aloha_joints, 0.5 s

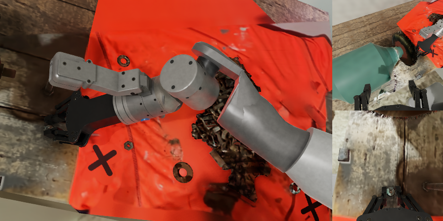R joints 74 9 -91 -72 44 35 41, 395 179 19, -9 62 -78, 99 14 0, 17. L joints 72 45 -110 -123 -59 59 -64, 256 433 298, 75 -32 -58, -38 -92 2, 72. Camera 76 237 727, 48 -30 -83, 9 -92 38
[1.264, 0.793, -1.913, -2.144, -1.031, 1.035, -1.118, 1.00, 1.294, 0.153, -1.586, -1.258, 0.769, 0.605, 0.719, 0.23]

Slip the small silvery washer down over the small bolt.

[1.264, 0.793, -1.913, -2.144, -1.031, 1.035, -1.118, 1.00, 1.291, 0.155, -1.589, -1.258, 0.766, 0.599, 0.714, 0.41]
